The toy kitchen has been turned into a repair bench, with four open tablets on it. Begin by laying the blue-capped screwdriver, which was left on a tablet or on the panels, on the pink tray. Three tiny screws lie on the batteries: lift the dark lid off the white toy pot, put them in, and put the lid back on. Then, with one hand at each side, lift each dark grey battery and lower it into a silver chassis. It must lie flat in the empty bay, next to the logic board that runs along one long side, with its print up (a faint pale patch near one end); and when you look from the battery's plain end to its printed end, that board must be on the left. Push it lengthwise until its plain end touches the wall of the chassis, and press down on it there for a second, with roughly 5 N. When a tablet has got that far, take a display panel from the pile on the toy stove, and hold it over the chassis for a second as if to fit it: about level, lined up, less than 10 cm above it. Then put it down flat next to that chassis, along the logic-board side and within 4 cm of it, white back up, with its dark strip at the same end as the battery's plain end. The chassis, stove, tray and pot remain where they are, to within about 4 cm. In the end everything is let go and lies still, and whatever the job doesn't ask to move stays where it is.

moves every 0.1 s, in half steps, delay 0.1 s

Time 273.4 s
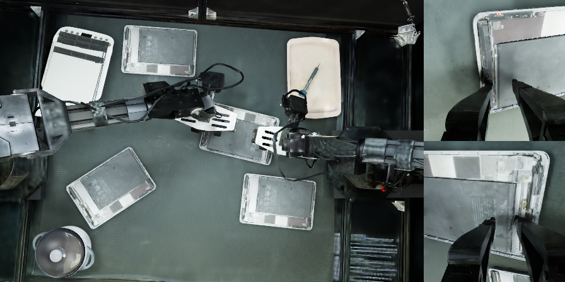C585 R548710262474596514594528480021 L514711268525596486594473479021

R486496508500500506500 L515494486500502494500
R486496508500500506500 L513494486
R486496508 L515496486500502494500
R486496508 L515496486
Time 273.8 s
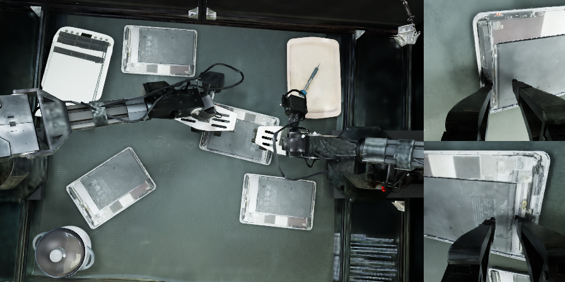C585 R548710262474596514594528480021 L514711268525596486594473479021

R486496508 L513496486
R486496508 L513496486
R486496508 L513496486
R486496508 L515494486
R486496508 L515494486
R486496508 L515494486
R495496503501500504507 L504496493500500498514
R502496500500500500507 L494498500500500500510
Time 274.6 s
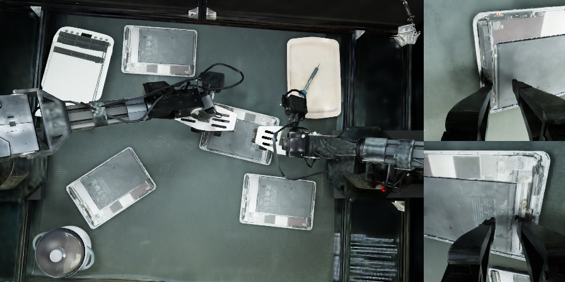C585 R548710262474595514594529480024 L515711268526596486594472479026

R504492499 L490494501
R506490500 L486494502
R504484501 L488484503
R503476503 L487474505
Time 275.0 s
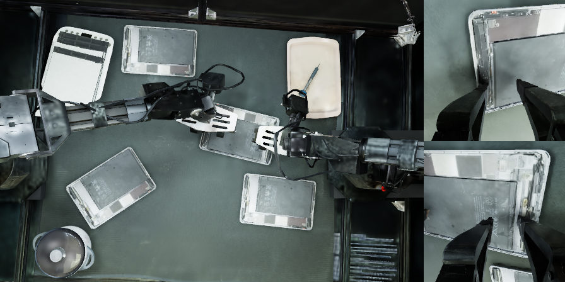C585 R548709262474595514594529480027 L515710267526595485594471479031

R503472503 L487466505
R500472502 L492460508
R504482499496500493494 L493466512
R507492496492500486494 L495476512
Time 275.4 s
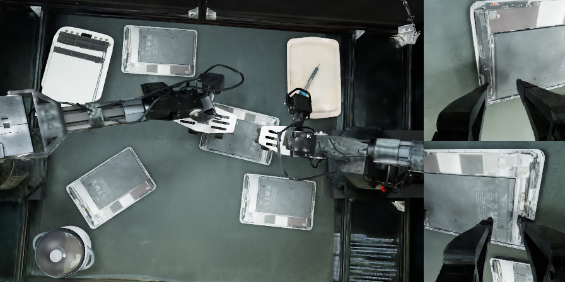C585 R549705261475596513594527480025 L513707266525596484594472479031

R511500495488504476485 L497480513
R517506494486506471488 L497482513
R517508496484506469489 L497482513
R515508496484504471495 L497482513
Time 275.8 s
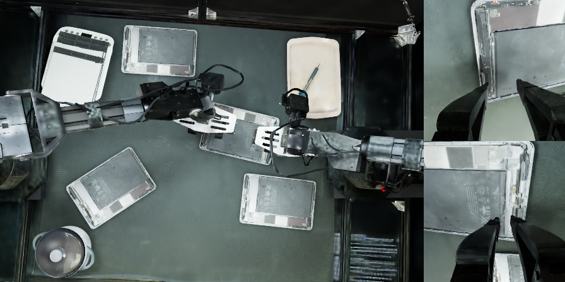C585 R551705259490599505597511478007 L513707266525596484594473479031

R511506501491504482500 L497486513
R503508503496504493496 L499492511
R497510505 L498496507
R496514507498502500500 L500498506
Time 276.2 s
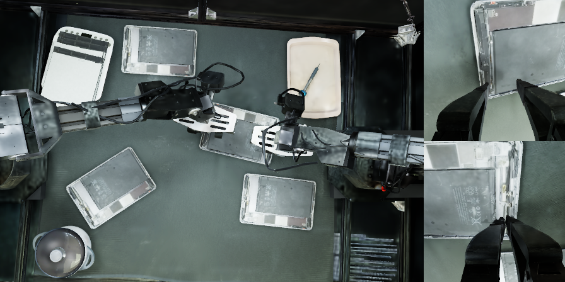C585 R552707258497600501597504477000 L513705267525596485594472478031

R496516507 L499500504
R498512507500502502500 L499502504
R501508506
R505506505
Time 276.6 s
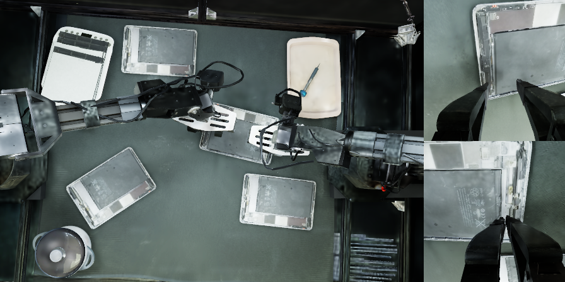C585 R550708259494600501597506477000 L513705268525596485594472479031

R509506504
R511506503
R511506503
R511506503
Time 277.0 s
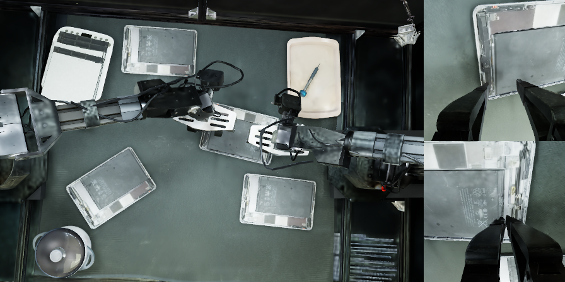C585 R550708259494600502597506477000 L513705268525596485594472479031

R507502504
R503502503
hold
hold
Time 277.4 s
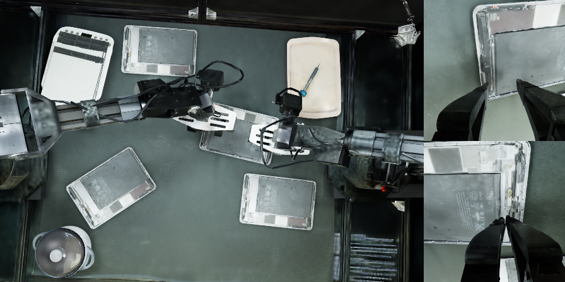C585 R551709259495600501597505476000 L513705268525596485594472479031

hold
hold
R505506503499500496500 L500502500503500497489
R508514508499500494500 L501504504505500497489
R509514510 L497506503506500499493
